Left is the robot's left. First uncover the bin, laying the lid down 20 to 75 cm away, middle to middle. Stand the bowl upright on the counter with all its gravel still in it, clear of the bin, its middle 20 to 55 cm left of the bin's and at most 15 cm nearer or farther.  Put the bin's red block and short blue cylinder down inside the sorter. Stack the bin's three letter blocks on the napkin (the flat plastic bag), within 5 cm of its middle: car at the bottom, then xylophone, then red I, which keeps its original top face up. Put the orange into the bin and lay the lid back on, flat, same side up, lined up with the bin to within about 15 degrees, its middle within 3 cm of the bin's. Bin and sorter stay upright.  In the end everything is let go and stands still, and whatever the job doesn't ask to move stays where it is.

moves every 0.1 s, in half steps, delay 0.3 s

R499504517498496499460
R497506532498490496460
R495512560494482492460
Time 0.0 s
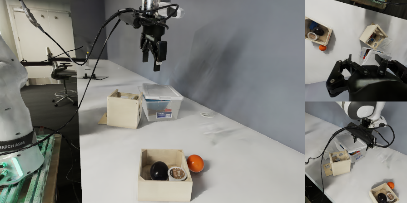C519 R499524403495597525453476585088e384450373

R495516581492476488469
R494518586490474487480
R494520586490472487490
R494520583487472487500
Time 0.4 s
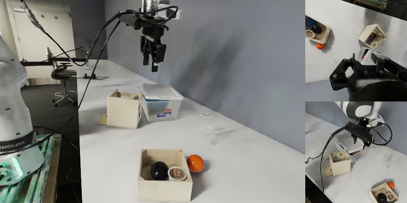C519 R498525410495597524448477582054e384450373

R497520583487472487500
R498520578489472485500
R500518570490476487500
R503516557490478490500
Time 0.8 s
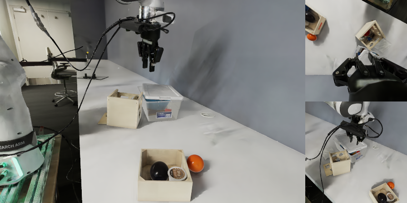C519 R497527423497598520437483576044e384450375

R504512542492482491500
R506508534494484492500
R508506525494488492500
R508504519495490493500
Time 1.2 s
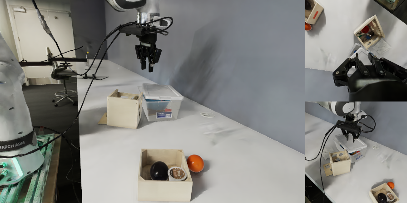C519 R495530435500599515428489569044e386450377

R509502518495490493500
R507502516495492493500
R509502518495492493500
R508502519497492495500
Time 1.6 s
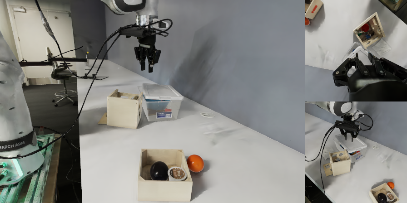C519 R495531439501599514425492566044e386450378

R509500515497492495500
R508500509497494495500
R510498503495494496500
R510498500497496497500
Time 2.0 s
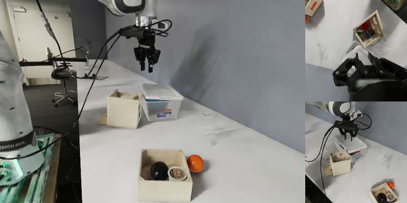C519 R495531442502599513423493563044e387450379

R510496500
R510496500
R510496500
R509496502
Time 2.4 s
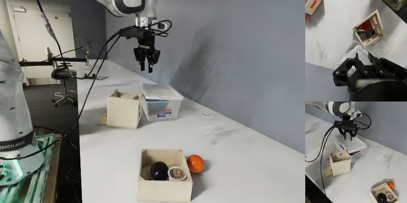C519 R495532442503599513422494563044e387450379

R505498504
hold
hold
hold
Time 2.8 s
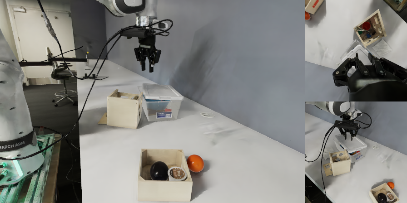C519 R496531442504599512421495562044e388450380

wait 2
R497500516498496499500
R495502535498494496500
R492506560495486493500
R492512582495480491500
R494516593493478489500
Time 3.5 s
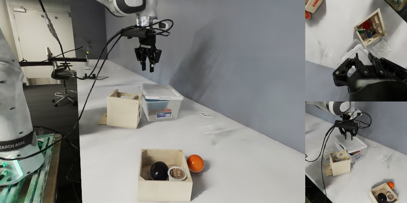C519 R496531443504599512421496561044e388450380

R497522596492474488500
R498526594490472487500
R501526584490474487500
R501528581490472487500
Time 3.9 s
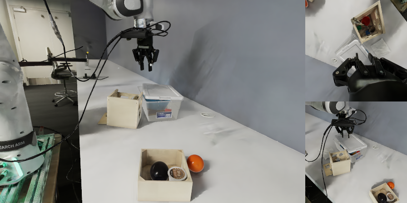C519 R494532455507599509414502552044e390450383

R502530582490468487500
R503526569492472488500
R502528574492470488500
R502530577490468487500
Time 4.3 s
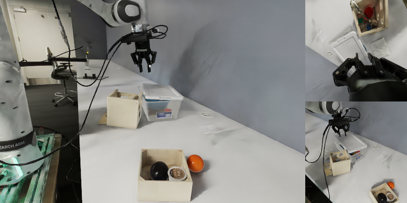C519 R492537468513599505408510538044e394451388

R504526568492472488500
R502532574492470488500
R502536577492470488500
R502534574492470488500
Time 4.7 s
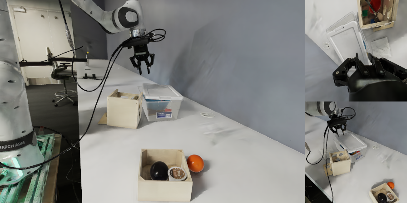C519 R491541479519598502404518522044e397453393

R502538574493474489500
R502538567495478491500
R503536559496480492500
R503530549495484493500
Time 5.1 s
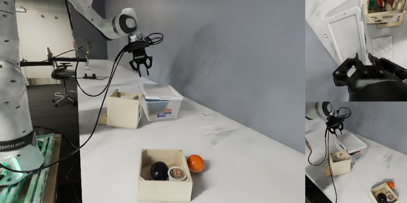C519 R490546490525597501403525506044e401455399

R504524539497486495500
R505516532498490496500
R504514524500492497500
R504514517500494497500
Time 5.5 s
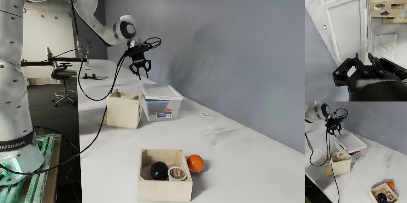C519 R490552499529596500404529495044e404457404

R504516514
R503516513500496497500
R503518513
R501516511501496498500
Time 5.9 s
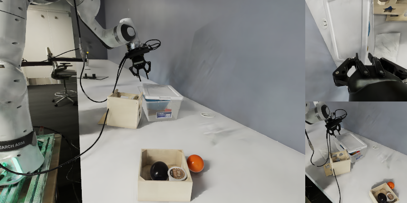C519 R490554502531595500405530491044e406459406

R502510510
R502504507
R502500504
hold
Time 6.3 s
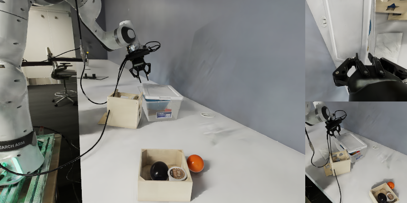C519 R490557503531595500406531489044e407459407

hold
hold
hold
hold
hold
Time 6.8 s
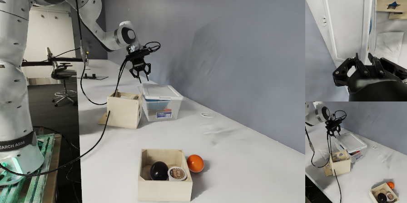C519 R490557504531595501406531489044e407460408

R500516497
R501528496498502499500
R501532496
R499536494
R498532493
R499528492
R499524492
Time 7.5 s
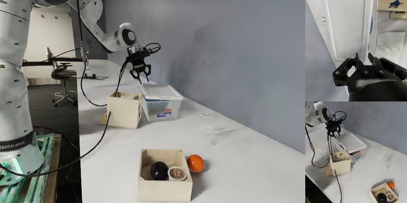C519 R491560504532595501406532487044e408460408

R500518490
R499516489
R499516489
R498512490
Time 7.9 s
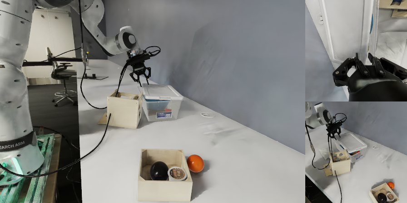C519 R491564505532595501406531487044e409461410

R498510490
R499506492501506498494
R499506492501506498494
R498504490500506500489
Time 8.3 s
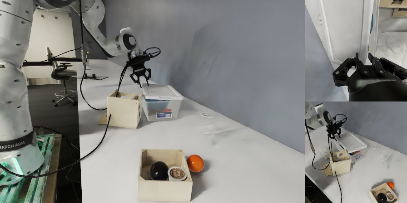C519 R491565504532595501406531487044e410462410

R498504490500504500494
R499504492500504500492
R498502493
R497502495500502500494
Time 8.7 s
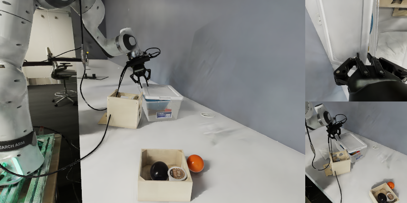C519 R491566504532595500406531488032e410462410

R497504495
R497504495500500500490
R497504495500500500491
R497504495500500500472
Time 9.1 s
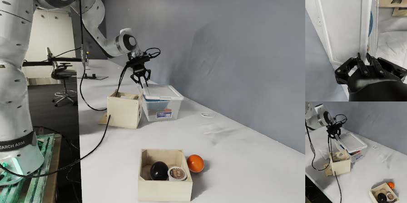C519 R491566504532595500406532489029e410462410

R497504495499500502472
R497504495499500502472
R497504495
R497504495
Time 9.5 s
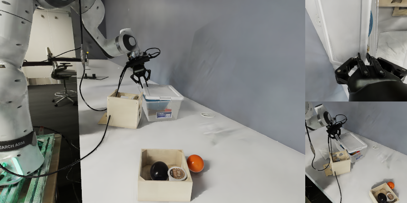C519 R491566504532595501406532490029e409462410

R497504495
R497504497
R497504497
R497504497
R497504497
R503490500
R510476500
R518460497
R528444492
R543440473500498500490
R554440456502494501490
R558446445502494501490
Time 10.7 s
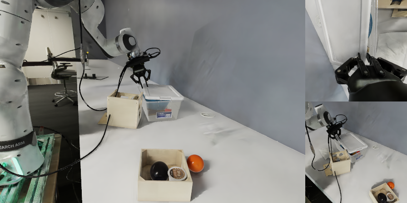C519 R491565502532595500406532490029e409461409

R559456435502492501490
R556462432503492500490
R553466432506490499490
R538470456506490499490
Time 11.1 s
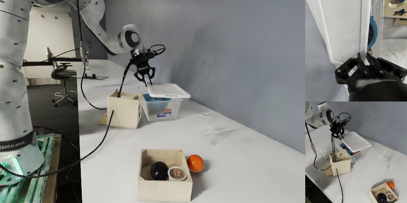C519 R499561495532595499406532490029e409460406

R538470456506490499490
R541470453507488498490
R550468445507488498490
R543468457507490498490
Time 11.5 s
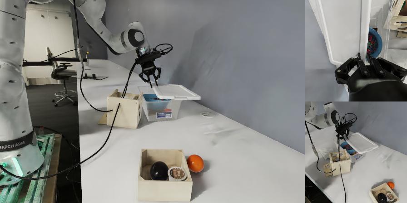C519 R506560483532595499406532488029e408458402

R545468454507490498490
R547468453507488498490
R553468445508488496490
R544468459507490495490
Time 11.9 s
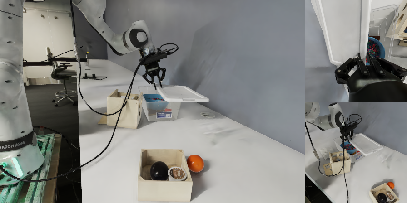C519 R512559473532595500406532485029e408457399

R547468456507490495490
R548468454505488497490
R556466445505486497490
R549466460507488495490
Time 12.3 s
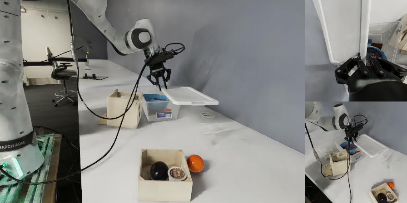C519 R518559464532595501407532483029e408456396

R552466455507488495490
R554468454507488495490
R558466445507488495490
R549468460507490495490
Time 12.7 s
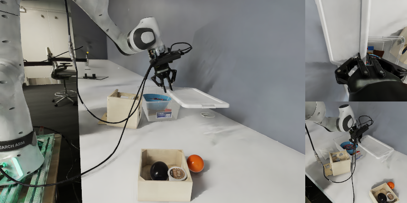C519 R524558454532595503407532480029e409456393

R552468455507488495490
R555468455505488494490
R563466445505486494490
R556468460505488494490
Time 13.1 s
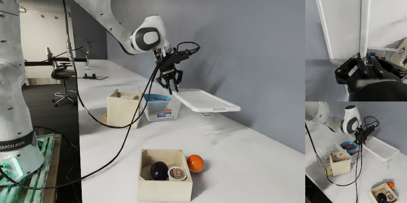C519 R530557445532595505408532478029e410456391

R561468457505488494490
R567470456505488494490
R576470448506488492490
R569472463506490492490
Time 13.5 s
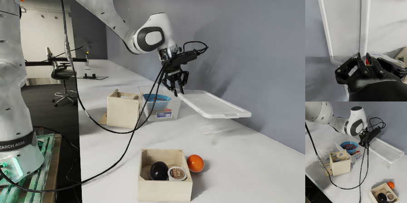C519 R535557434532595506409532474028e411456389

R573490462505490494490
R574506463505488494490
R581518458504488493490
R573512472504490493490
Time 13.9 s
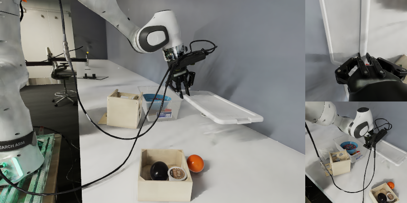C519 R540556425532594508410533473028e412456388

R569526479504490493490
R563538487504490493490
R563552487505490491490
R558538493504492493490
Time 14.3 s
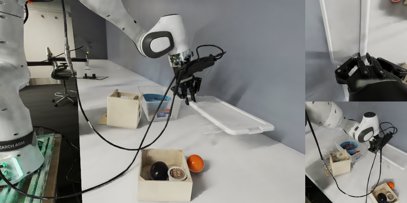C519 R545561417532594509411533470028e416458387

R552546496505492494490
R549552504505490494490
R548554508506490492490
R546544510505492491490
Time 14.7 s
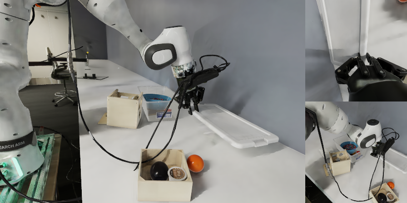C519 R548571413532594510411533468028e422461388

R544538513505492491490
R540530515506494492490
R539522516506494492490
R537516515506494492490
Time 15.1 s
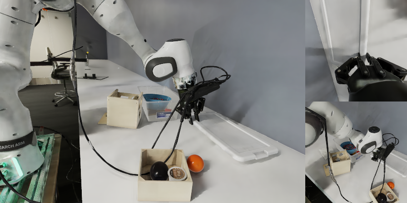C519 R549582411532594511412533466028e428465388

R538508513505494494490
R535506514505496494490
R535504514505496494490
R535504514505496494490
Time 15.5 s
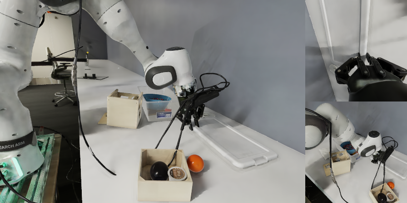C519 R550588411532594512413534465028e431467389

R534506515505496494490
R534508515505496494490
R533504514505496494490
R530502514505496497490
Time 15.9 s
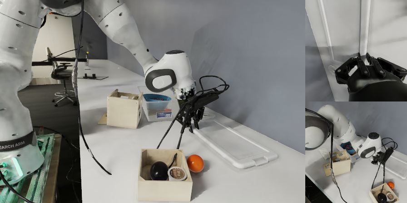C519 R550590411533594511413534465028e432468389

R528498513505496497490
R528496513505496497490
R528496513505496497490
R528496513505496497490
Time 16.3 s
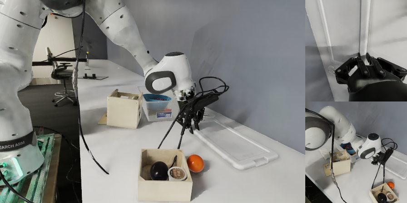C519 R551591411533594512413535465028e433469389

R527496512
R524496509
R515496507
R507496504
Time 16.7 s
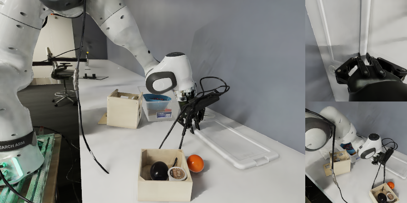C519 R552591412534593513414536465028e434470388

R502496501
R498496499
R498496499
R498496499
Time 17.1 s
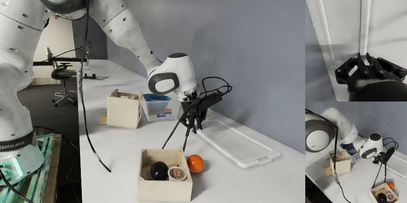C519 R554592413535593515414537464028e436471388

R498496499
R498496499
R498496499
R496496499
R496496499
R496496499
R496496499
R496496499
R496496499
R496498499
R496500499
R496500499
R496502499
R496502499
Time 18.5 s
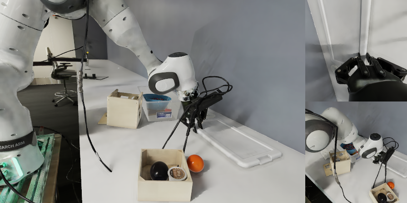C519 R555591413535593515415538464028e435471388

hold
hold
hold
hold
hold
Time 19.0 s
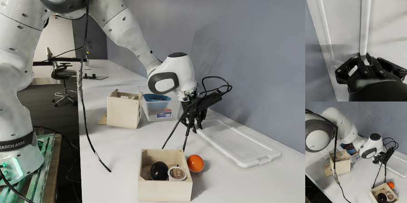C519 R554591413535593515414538464028e435471388

R500500500500500500514
R500498500
R500498500500500500513
R500500500500500500505
R498484499499502502495
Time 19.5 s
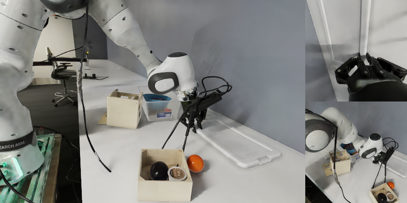C519 R554591413535593515414538464031e435471388

R498466499
R492438504502518510500
R487414510506530515500
R479408519509540520500
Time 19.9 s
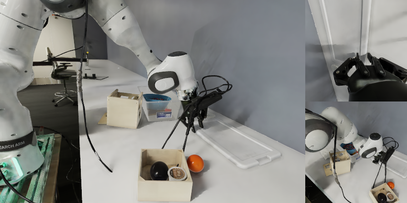C519 R554590413535592515415538464038e434470388

R477412525509546520500
R472430528509548523500
R470446527507548524500
R469458529507550524500
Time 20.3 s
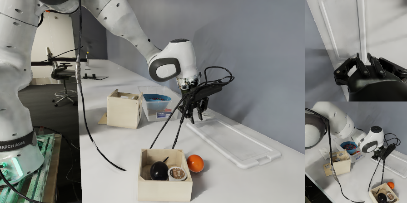C519 R552578415531594514408533478037e429466389

R472464528507550524500
R472468531507550524500
R473470530507550524500
R472472531507550524500
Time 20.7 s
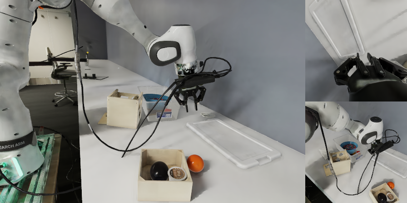C519 R546569420522596514403522503037e423462390

R472474531508550522500
R472476534508550522500
R470476537509550523500
R468478539511550525500
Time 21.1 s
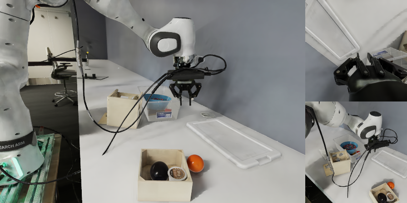C519 R540565425514598515404510528037e421461390

R469478541511550525500
R469480541511550522500
R469480541511550522500
R466482545511550525500
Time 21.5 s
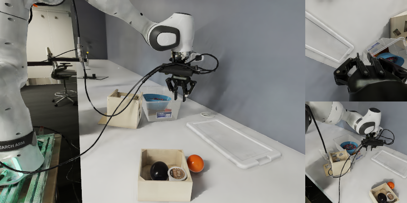C519 R534561430507598517414497550037e419460391

R463484545511550525500
R462488546511550525500
R461490548509550523500
R457496553509550523500
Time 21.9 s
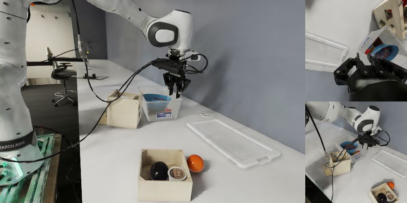C519 R528558437501597522429485569037e417459391

R453502554509550523500
R463504539508538519500
R468514533506532515500
R474520528505528512500
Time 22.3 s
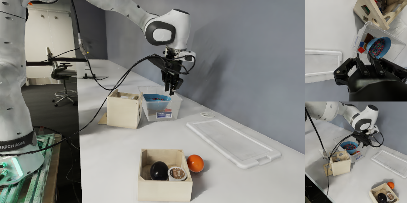C519 R522557444496596528450473583037e415458391

R479522529505526512500
R484522529505524509500
R490518525503520505500
R496518520502516504500
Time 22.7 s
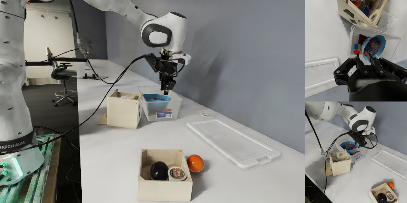C519 R517558449492594533466467588037e414458392

R500518518502514504500
R502520517502514501500
R504522517502514501500
R503526518502512501500
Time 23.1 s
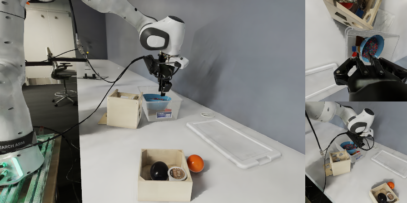C519 R514561452491593535475464590037e414458392

R504520517502510501500
R507516514500508500500
R511512512500506500500
R512510510
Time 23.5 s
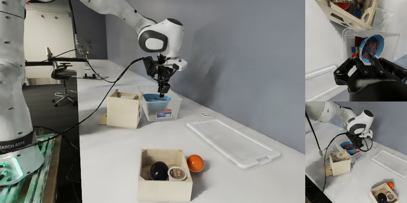C519 R513562453491593536478463590037e414458392

R512510510
R512510510
R511510509
R509510508
